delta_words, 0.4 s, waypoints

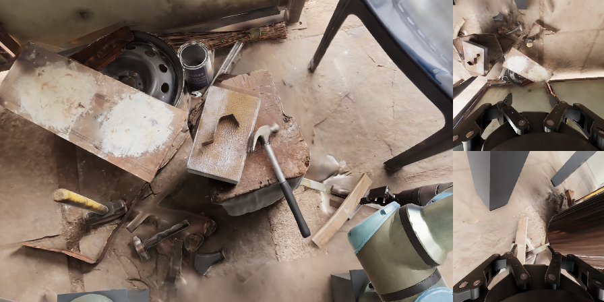R 386 1115 114, -60 80 -3, -69 -50 52, 70. L -437 490 193, -6 88 47, -99 -1 -11, 88. Camera 911, -3 97 26, 100 3 0

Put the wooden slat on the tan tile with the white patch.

R left 35 down 104 near 21 tipaway 1 cw 4 tipleft 1 open 1
